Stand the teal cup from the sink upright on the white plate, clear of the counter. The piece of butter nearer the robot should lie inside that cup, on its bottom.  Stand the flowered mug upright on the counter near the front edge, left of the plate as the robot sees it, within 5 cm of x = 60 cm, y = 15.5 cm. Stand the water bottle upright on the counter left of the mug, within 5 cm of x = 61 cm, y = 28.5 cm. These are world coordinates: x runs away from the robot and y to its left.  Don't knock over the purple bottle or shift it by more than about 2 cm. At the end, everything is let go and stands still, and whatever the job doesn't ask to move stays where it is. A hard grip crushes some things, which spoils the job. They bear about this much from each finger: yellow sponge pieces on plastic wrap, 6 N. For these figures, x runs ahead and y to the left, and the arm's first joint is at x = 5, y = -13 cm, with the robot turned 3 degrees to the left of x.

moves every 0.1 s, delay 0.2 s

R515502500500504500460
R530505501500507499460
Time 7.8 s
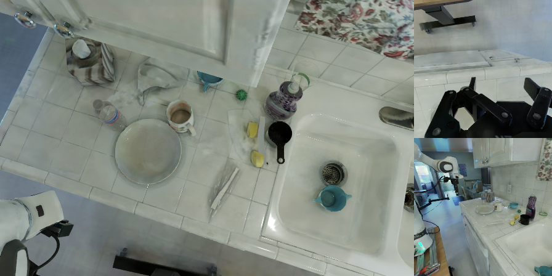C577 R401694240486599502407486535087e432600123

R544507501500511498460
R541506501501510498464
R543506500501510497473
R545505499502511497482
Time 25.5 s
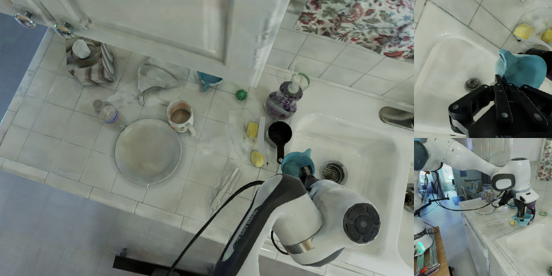C577 R566716264502597526469476592004e478620171

R445497505500481500496
R444497505500480500496
R448497504500482500496
R446497504500481501496
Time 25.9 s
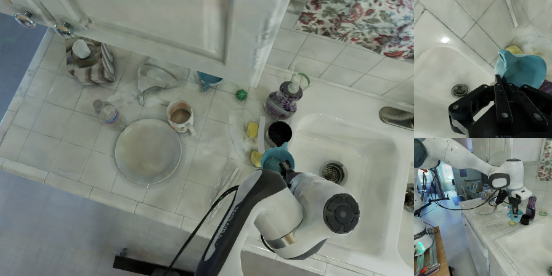C577 R553715269497597526452476584004e475617170

R445497504500480501496
R449497502500482501496
R446497502499481501496
R443496503499480502496
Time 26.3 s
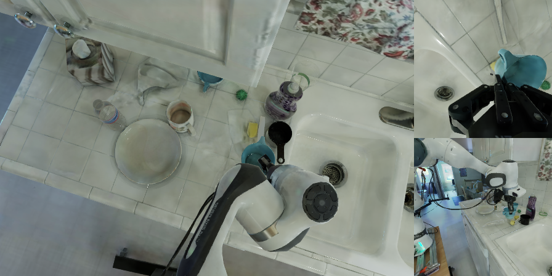C577 R540715273493596525435476572004e471615170

R447496501499481502496
R446496502499481502496
R445496502499480501496
R448497501499481501496
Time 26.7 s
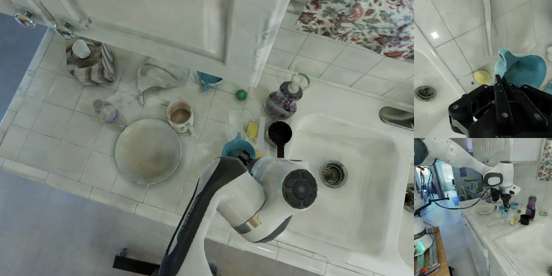C577 R529715277489597524424476561004e469614170

R446497501499481501496
R446497501499480501496
R449497500499481501496
R448496500498481501496
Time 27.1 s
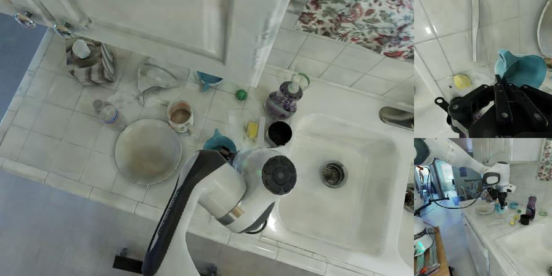C577 R514715282484596521413476543004e466613171

R447496501498480501496
R449497500498481501496
R448497501498481500496
R448497502498481500496
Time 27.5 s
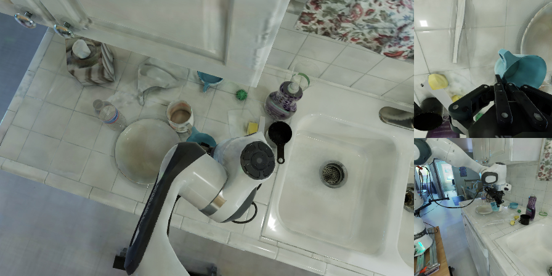C577 R502715285480596518407475528004e464613172

R449496503498481500496
R449496504498480500496
R449496505498480500496
R450496506498481500496
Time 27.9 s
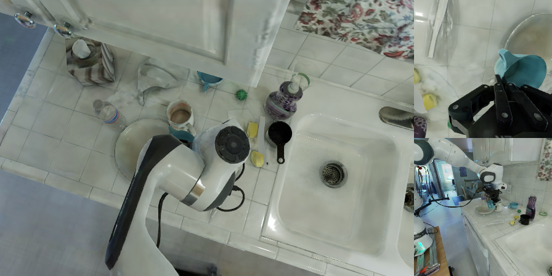C577 R488714288477596514404475511004e461613173

R451500508499481500496
R452505509499482500496
R457517508498483500496
R463525507498486500496
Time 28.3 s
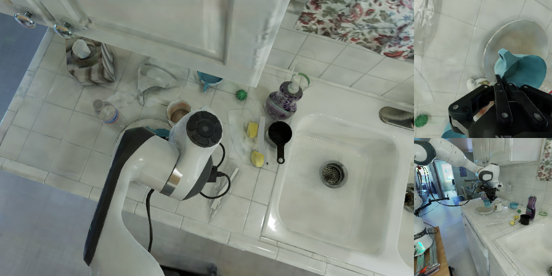C577 R474714292476596511403476494004e459613175

R474523504498490500496
R484525503499493501496
R491524503500496500496
R494523503500497500496
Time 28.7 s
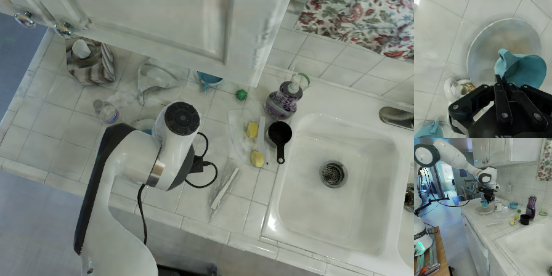C577 R465720293474596506404476484004e459615179

R494521502
R493517501
R493514501
R494512500
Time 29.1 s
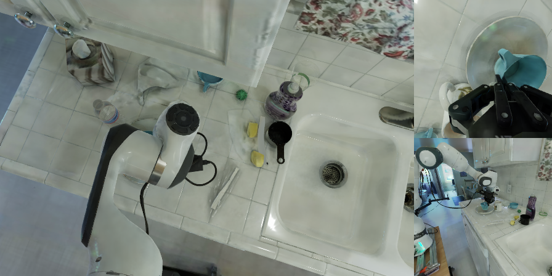C577 R464726294474596505405475482004e460617181

R495510499
R495510498
R496510498
R495509498
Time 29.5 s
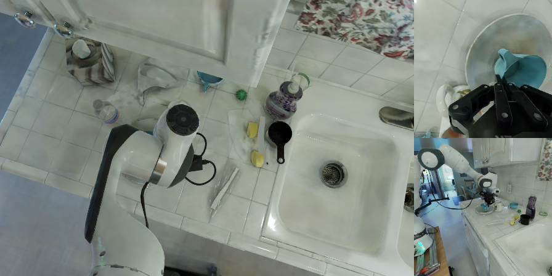C577 R464729294474596505405475482004e461618182

R495509497
R495507497
R495507497
R495507497
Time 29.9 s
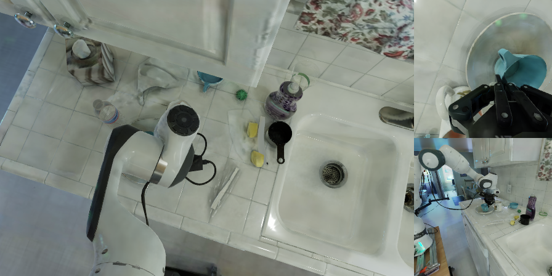C577 R464730295474596506405475482004e461619183

R495507497
R495507497
R495507496
R496506496
R497506495
R498506495
R498506495
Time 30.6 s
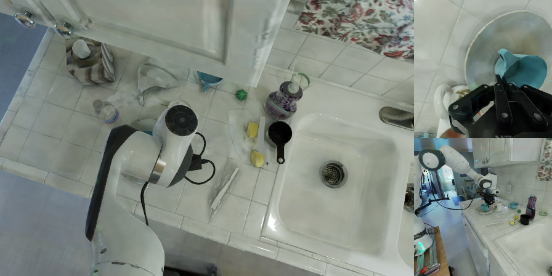C577 R463730295474596506405475481004e461619183

R498506495
R498506495
R498506495
R498506495
R498506495
R498506495
R498505495499499499535
R498505495499499499535
R498505495499499500533
R500500499500500500524
R503494501501500500515
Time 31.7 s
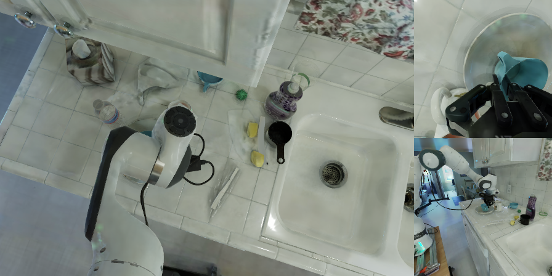C577 R462733293474597504405475480028e460619183

R504492502501500500506
R503492502
R502493501
R501494501
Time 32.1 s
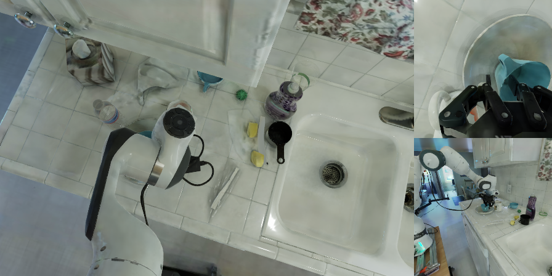C577 R463733293475597505405476480039e460619183

R500496499
R499498499
R499499498
R499500498
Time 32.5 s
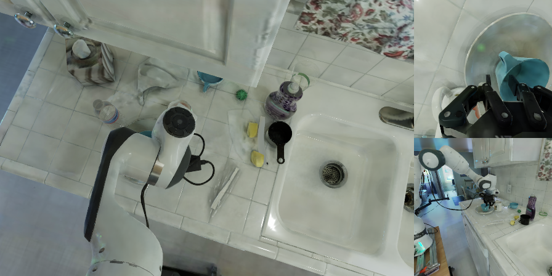C577 R463732294475597506405477480039e460619183

R499500498
hold
hold
hold
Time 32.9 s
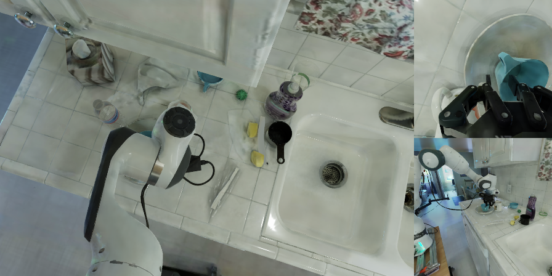C577 R463732294475597505405476480039e460619183

hold
hold
hold
R504481499
R510462498
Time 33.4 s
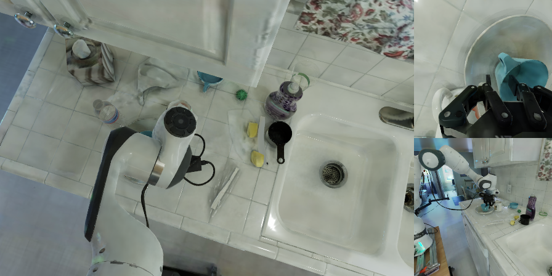C577 R463731293474597505405476480039e460618182

R522456494500498499500
R530458490501496498500
R538475486501493496517
R543492484500491495517
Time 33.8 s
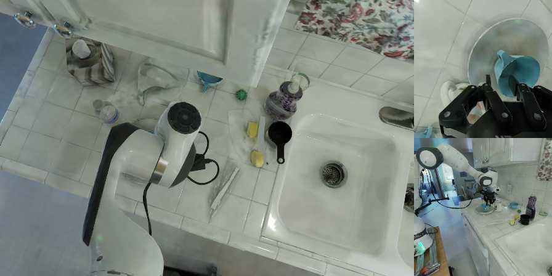C577 R468721293474597505405476479039e460617180

R547503483500490494514
R536507487499492495506
R537507489499492494500
R540507491499490494500
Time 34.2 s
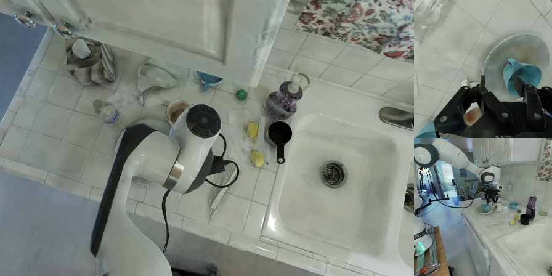C577 R480718288476597504407479471056e462615177

R546508491500489493500
R540508494500491494500
R542510496500491494500
R544511498499490493500
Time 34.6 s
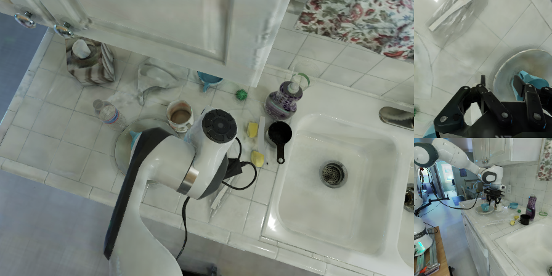C577 R492719284481598503409483461056e464616176

R549511499499489493500
R541510500499491494500
R543511502500491494500
R546511503500490494500
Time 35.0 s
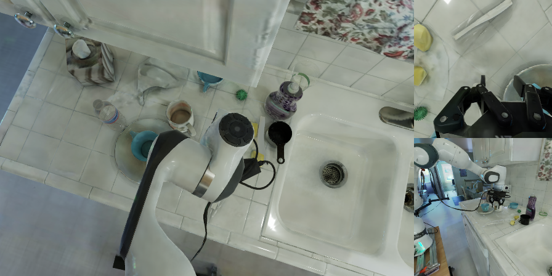C577 R502720283485599501412487454056e467617177

R551512503500489493500
R542511504499491494500
R544512505499491494500
R545512507499490494500
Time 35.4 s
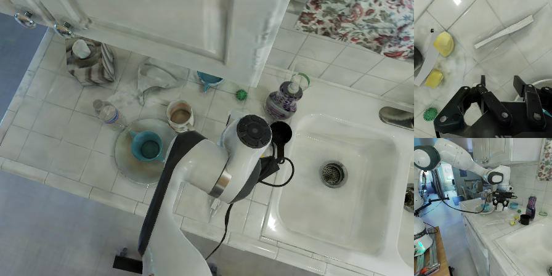C577 R515722282489599501417491445056e471621179

R549512508499489493500
R542512508499491494500
R539512509499492495500
R534511509499493495500
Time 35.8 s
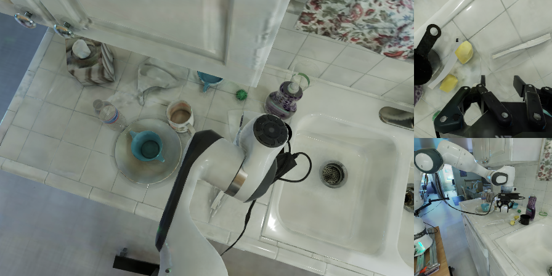C577 R526723282493600500421495439056e474624181

R531510509500493495500
R528509509500494495500
R524509508499495496500
R521508507499496496500
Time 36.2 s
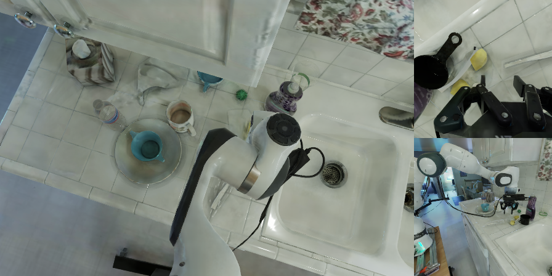C577 R534725283495600501426497433056e478628183

R519508506499497496500
R518508506499497496500
R517508505499497496500
R517508505499497496500
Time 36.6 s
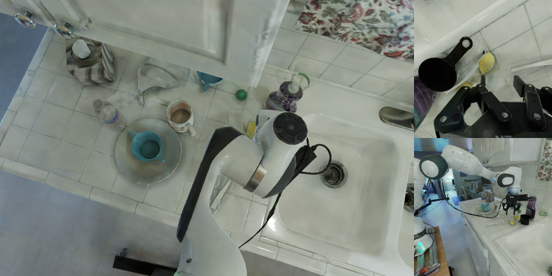C577 R538725284497600501427498431056e479631184

R515507504499497497500
R512507504499498497500
R509506504499499497500
R507506504499499497500
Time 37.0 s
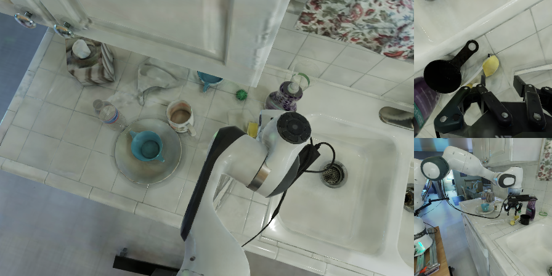C577 R540726285497600501429499430056e480632184

R506506503499499497500
R506506503499499497500
R505506503
R503504504
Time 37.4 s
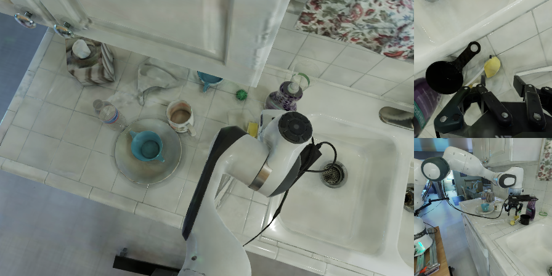C577 R541726284498600500429499430056e480633185

R501502504
R500500503
R500499502
hold
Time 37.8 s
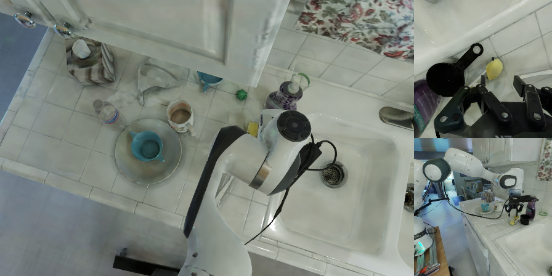C577 R542727285499600500430499429056e481634186

hold
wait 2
R501512499500498500500
R501522499500496500500
R500524499500495500500
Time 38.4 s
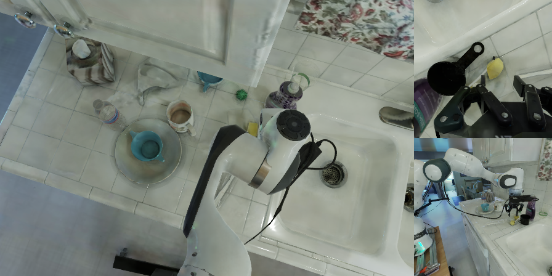C577 R542727285500600500430500429056e481634186

R499527498500495500500
R499524498500496500500
R499521497500496500500
R499518497500497500500
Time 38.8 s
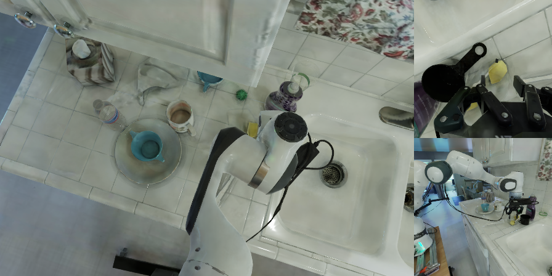C577 R542734286500600500431500428056e482636187

R498515497500497500500
R498512497500497500500
R498511497500497500500
R498510496500497500500
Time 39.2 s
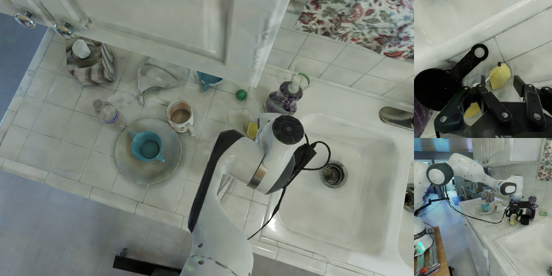C577 R542739286500600500431500427056e483638188

R498509496
R498508496
R498507496
R498505497
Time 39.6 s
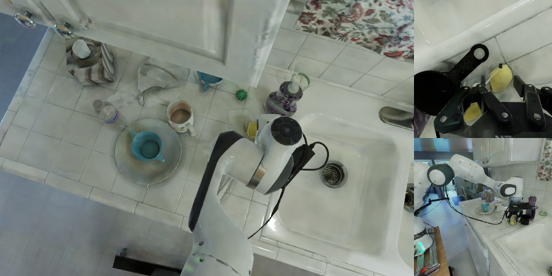C577 R542741286500600500431500427056e483639188

R498504497
R498503497
R498502497
R498502497
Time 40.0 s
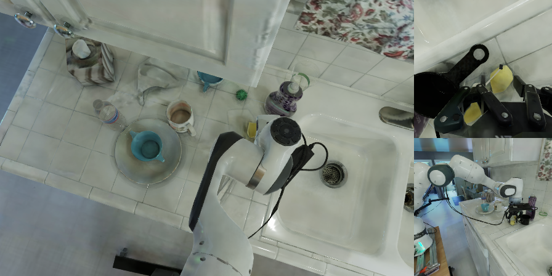C577 R542742286500600500431500427056e483639188

R498501497
R499500497
R499499497
R499498498
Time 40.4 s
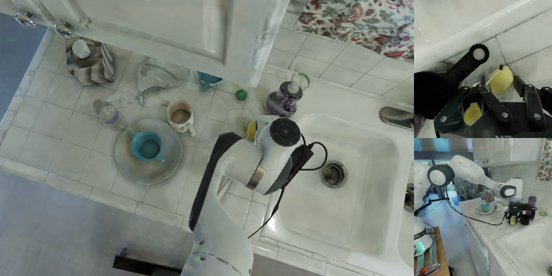C577 R542743286500600500433500426056e483639188

R499497498
R499497498
R499497498
R499498498
hold
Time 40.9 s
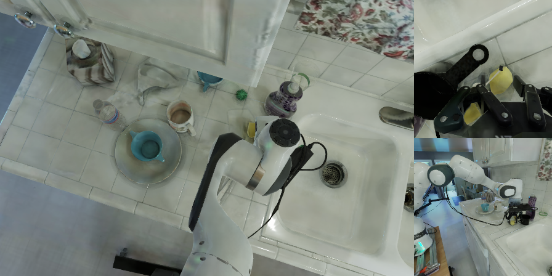C577 R542743285500600500433500425056e483639188

hold
hold
hold
hold
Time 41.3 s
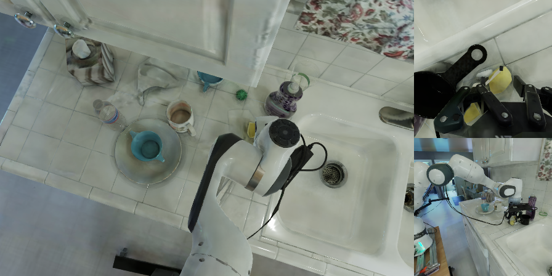C577 R542743285500600500433500425056e483638188

hold
R500500501500500501473
R500500501500500501473
R500500501500500501476
R500500501500500501486
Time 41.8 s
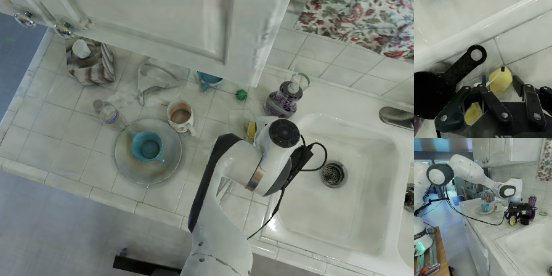C577 R542743285500600500433500425044e483638188

R500500501500500501495
hold
R500493501
R500487501
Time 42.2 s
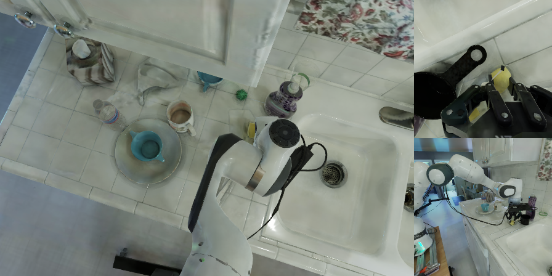C577 R542743285500600500433500426030e483638188

R500471501
R499457500
R498463500
R497474500
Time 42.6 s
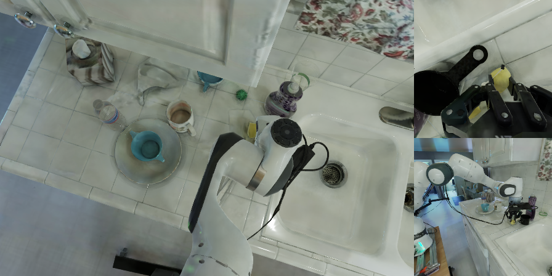C577 R543736285500600500433500426030e482637187

R496488500
R496498500
R496501500
R497501501
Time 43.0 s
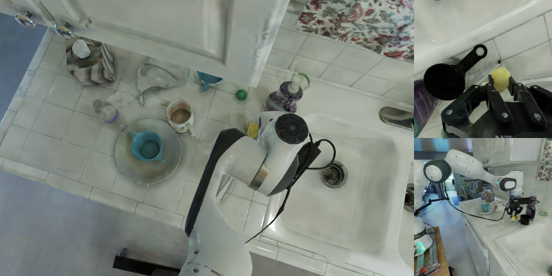C577 R543731285500600500433500426030e481635186

R498500502
hold
hold
R502500501
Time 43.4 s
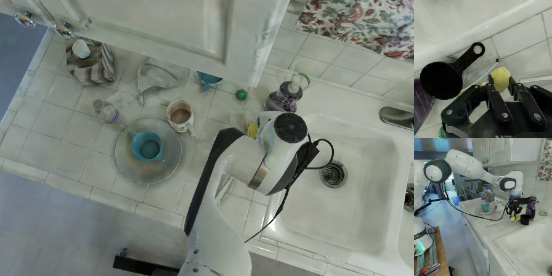C577 R541731285500600499434499425030e481635186

R502500501
R502501501
R501501501
hold
hold
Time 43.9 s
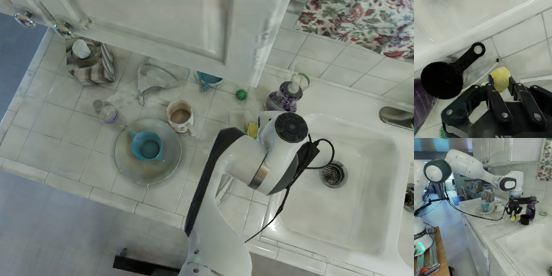C577 R542731285499600500433499425030e481635186

hold
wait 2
R486496500500502499500
R471493500500504499500
R458490500500506499500
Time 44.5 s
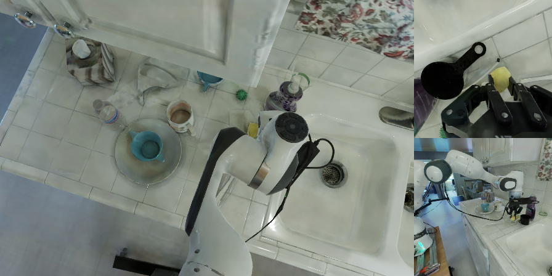C577 R542731285499600500433499425030e481635186

R461489497500506499500
R457487495500507498500
R456486493500508498500
R452486492500509498500
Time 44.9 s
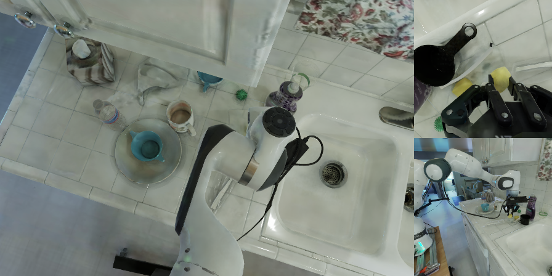C577 R530729288498600499431498427030e477631186

R460488492501508498500
R459488492501508497500
R458488491501508497500
R453488491501509497500
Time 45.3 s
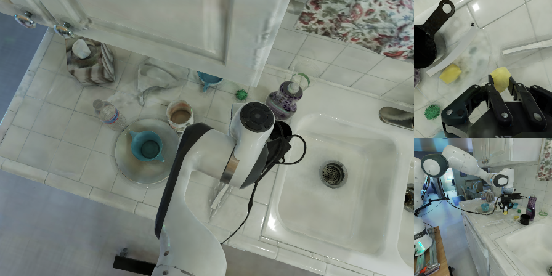C577 R520726288498600499429497430030e473626184

R461490492501508497500
R460489491501508498500
R459489491502509498500
R455488492502510498500
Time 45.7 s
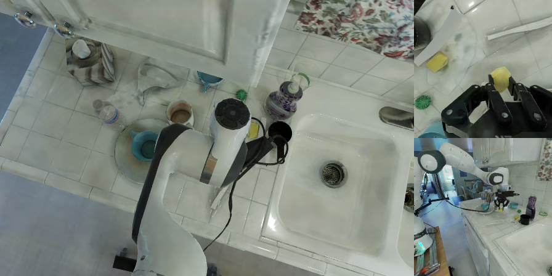C577 R508723289498600498426497433030e468622182

R463490492502508497500
R461489492501508497500
R460490492501509497500
R456490494501509498500
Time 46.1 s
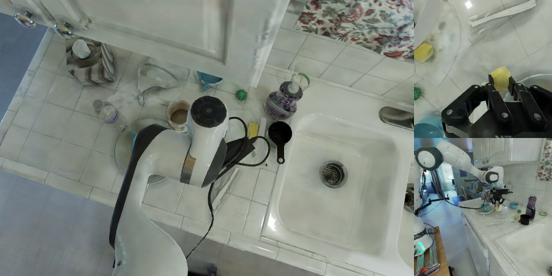C577 R496721289498600498422497437030e463618181

R452491495502510498500
R451492496502510498500
R451493496502510498500
R452494498502510498500
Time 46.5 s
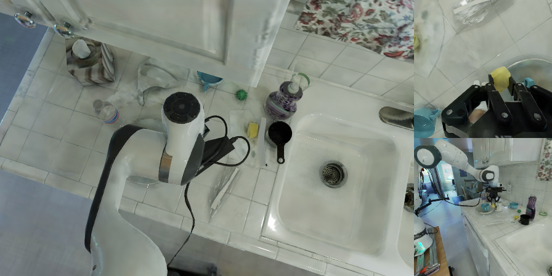C577 R482718290498600498419497442030e459616180

R453496500502510498500
R453498501502510498500
R453500503502510498500
R461501502502509498500
